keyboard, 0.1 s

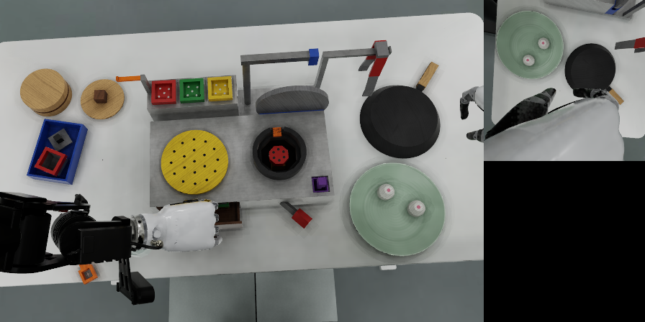R 329 651 260, -19 98 5, -20 -9 98, 22, tips -1 126 192, 0 169 211, -15 120 159, -37 126 154, -58 132 150. L -104 824 115, 6 100 7, 100 -6 1, 16, tips 6 110 200, 7 162 212, 18 115 159, 40 119 155, 62 123 151. Camera 866, -3 95 30, 100 3 0

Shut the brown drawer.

R> z4 L> w9 x8
